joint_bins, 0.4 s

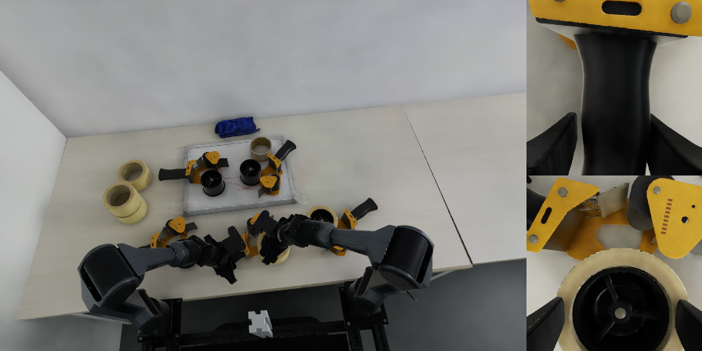R joints 54 87 -39 1 27 -1, 172 -58 85, 19 26 -95, 80 -60 0, 82. L joints -52 94 -28 -15 18 19, 140 90 30, 10 -18 -98, -88 -47 -1, 46. Camera -114 -22 1001, 50 -3 -87, -9 -100 -2

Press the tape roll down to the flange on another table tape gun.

128 127 129 130 128 127 212 128 128 128 128 128 128 5
